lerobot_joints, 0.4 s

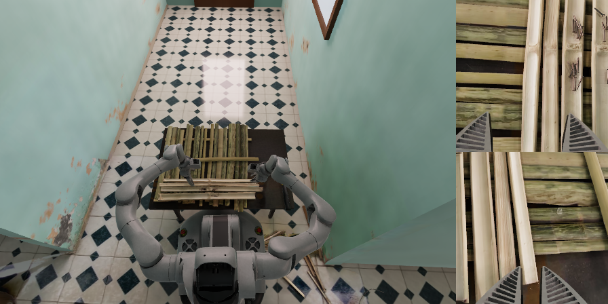R joints -16 -61 -61 -105 8 -43 62, 566 -203 68, 22 29 -93, 97 -16 18, 23. L joints -11 43 92 -85 -13 39 -68, 581 173 67, 5 -16 -99, -100 -1 -5, 93. Camera -122 -40 1408, 55 -1 -83, -2 -100 0
{"right_j1.pos": -16.3, "right_j2.pos": -61.1, "right_j3.pos": -60.9, "right_j4.pos": -105.3, "right_j5.pos": 8.2, "right_j6.pos": -43.5, "right_j7.pos": 62.0, "right_grip.pos": 19, "left_j1.pos": -11.0, "left_j2.pos": 43.5, "left_j3.pos": 92.3, "left_j4.pos": -84.9, "left_j5.pos": -13.5, "left_j6.pos": 38.6, "left_j7.pos": -67.7, "left_grip.pos": 78}

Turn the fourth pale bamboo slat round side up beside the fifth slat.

{"right_j1.pos": -16.3, "right_j2.pos": -61.1, "right_j3.pos": -60.9, "right_j4.pos": -105.3, "right_j5.pos": 8.2, "right_j6.pos": -43.4, "right_j7.pos": 62.1, "right_grip.pos": 18, "left_j1.pos": -11.0, "left_j2.pos": 43.4, "left_j3.pos": 92.3, "left_j4.pos": -84.9, "left_j5.pos": -13.5, "left_j6.pos": 38.6, "left_j7.pos": -67.8, "left_grip.pos": 79}
